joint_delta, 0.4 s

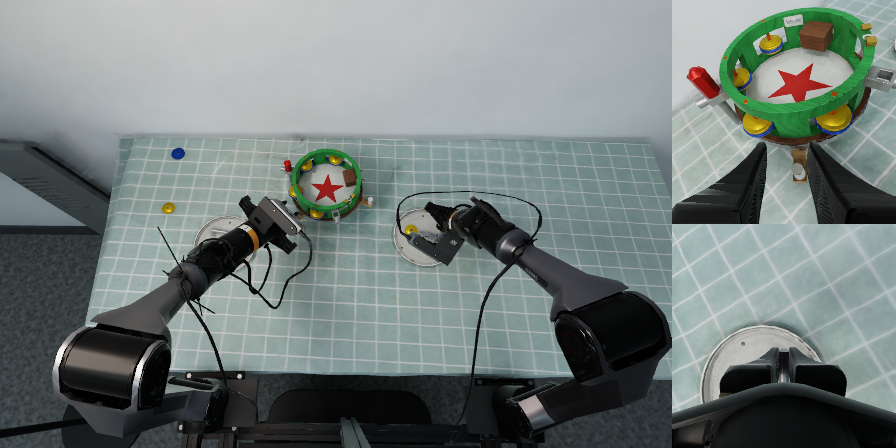R joints 20 104 -58 -23 30 -110, 376 -201 57, 38 -7 -92, -50 -86 -15, 8. L joints -10 91 -35 59 -26 -28, 372 161 119, 69 -45 -57, -66 -72 -22, 28. Camera 36 50 851, 39 1 -92, 2 -100 0

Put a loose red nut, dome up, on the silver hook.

R482460557591403585492 L453376527360747674501
